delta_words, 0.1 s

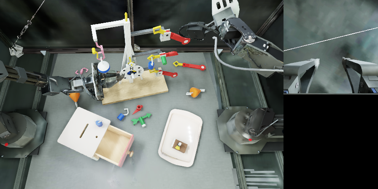R 220 372 519, -16 3 99, -52 -85 -6, 47. L -73 659 384, 98 1 22, 22 1 -98, 3. Camera 821, 1 91 42, 100 -1 0

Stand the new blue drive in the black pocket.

R open 1 L left 1 down 1 away 3 tipaway 0 close 3
